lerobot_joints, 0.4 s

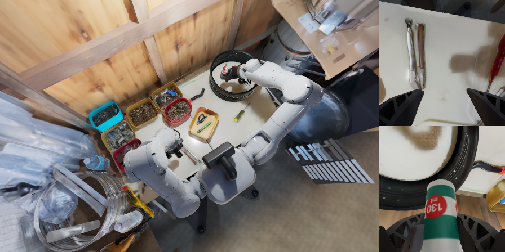R joints -108 46 72 -103 -58 -10 -16, 488 -402 236, 61 15 -78, -24 97 0, 35. L joints 119 84 -108 -131 -26 -21 -22, 235 121 134, -13 -2 -99, -18 98 0, 56. Camera 27 151 1258, 26 -16 -95, -53 -85 0
{"right_j1.pos": -108.5, "right_j2.pos": 46.0, "right_j3.pos": 71.9, "right_j4.pos": -102.5, "right_j5.pos": -57.5, "right_j6.pos": -9.8, "right_j7.pos": -16.2, "right_grip.pos": 44, "left_j1.pos": 119.2, "left_j2.pos": 83.9, "left_j3.pos": -107.8, "left_j4.pos": -131.2, "left_j5.pos": -25.9, "left_j6.pos": -21.0, "left_j7.pos": -22.2, "left_grip.pos": 71}

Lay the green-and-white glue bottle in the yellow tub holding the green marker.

{"right_j1.pos": -104.7, "right_j2.pos": 52.7, "right_j3.pos": 78.6, "right_j4.pos": -117.3, "right_j5.pos": -33.5, "right_j6.pos": -13.4, "right_j7.pos": 7.7, "right_grip.pos": 0, "left_j1.pos": 119.2, "left_j2.pos": 83.9, "left_j3.pos": -107.8, "left_j4.pos": -131.2, "left_j5.pos": -25.9, "left_j6.pos": -21.0, "left_j7.pos": -22.2, "left_grip.pos": 71}
